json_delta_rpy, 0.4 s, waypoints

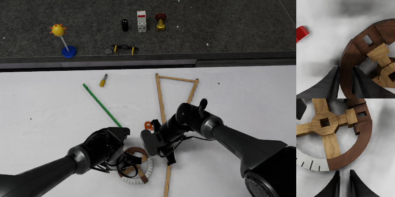R 267 -44 14, -14 48 -87, 95 31 1, 8. L 224 68 15, 0 2 -100, -8 -100 -2, 14. Camera 91 -23 710, 48 -2 -88, -5 -100 0

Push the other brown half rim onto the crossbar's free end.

{"right": {"position": {"x": 2.0, "y": -0.1, "z": 0.0}, "rotation": {"roll": 0.2, "pitch": 0.1, "yaw": 0.4}}, "left": {"grip": 0.27}}
